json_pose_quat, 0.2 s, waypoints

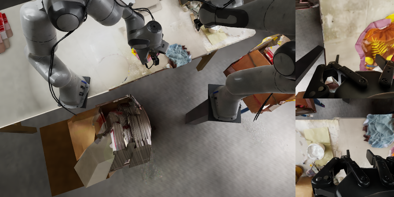R 353 -275 193, -1 0 -100, -44 90 0, 46. L 216 0 29, 0 1 -100, 89 46 0, 88. Camera -304 -10 1147, 22 1 -98, 8 -100 0
{"right": {"position": [0.353, -0.275, 0.193], "rotation": [0.003, 0.227, -0.974, 0.002], "gripper": 0.046}, "left": {"position": [0.216, 0.000, 0.029], "rotation": [0.002, -0.520, -0.854, -0.002], "gripper": 0.088}}

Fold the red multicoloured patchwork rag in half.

{"right": {"position": [0.353, -0.272, 0.192], "gripper": 0.045}, "left": {"position": [0.217, 0.001, 0.032], "rotation": [0.001, -0.521, -0.854, -0.002], "gripper": 0.087}}
